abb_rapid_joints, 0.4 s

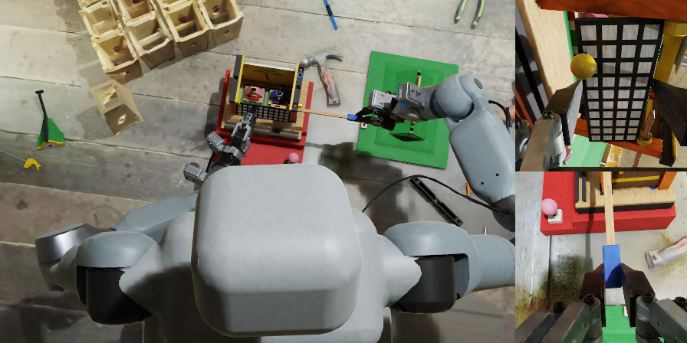R joints -58 38 7 87 2 -8 -64, 375 -250 187, 10 56 -82, 98 -18 -1, 14. L joints 56 -57 44 -81 -139 -27 31, 403 14 144, 86 -42 -29, 30 -5 95, 58. Camera 13 18 1544, 17 -1 -99, -3 -100 0
T_ROB_R: MoveAbsJ [-58.5,38.0,6.6,86.8,2.1,-7.7,-64.0], vmax, fine, tool0;
T_ROB_R: g_MoveTo 14.0;
T_ROB_L: MoveAbsJ [56.1,-57.3,43.8,-80.5,-139.1,-27.2,30.7], vmax, fine, tool0;
T_ROB_L: g_MoveTo 57.8;

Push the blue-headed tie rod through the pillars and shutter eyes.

T_ROB_R: MoveAbsJ [-57.8,39.1,5.8,87.7,1.3,-9.3,-63.7], vmax, fine, tool0;
T_ROB_R: g_MoveTo 0.0;
T_ROB_L: g_MoveTo 17.1;
